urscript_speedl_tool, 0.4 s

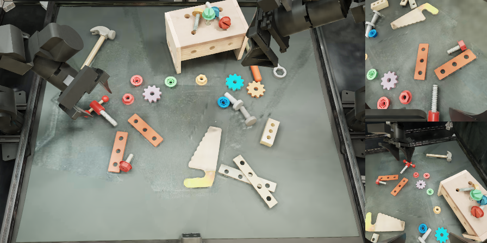R 153 519 396, -74 66 16, 20 -1 98, 74. L -203 682 346, 61 76 -24, -59 22 -78, 74. Camera 758, 2 92 40, 100 -2 0

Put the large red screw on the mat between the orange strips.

speedl(in_tool([0.000, 0.000, 0.000, 0.00, 0.00, 0.00]), a=5) # right
rq_move(1) # right
speedl(in_tool([0.000, 0.000, -0.001, 0.00, 0.00, 0.00]), a=5) # left
rq_move(1) # left
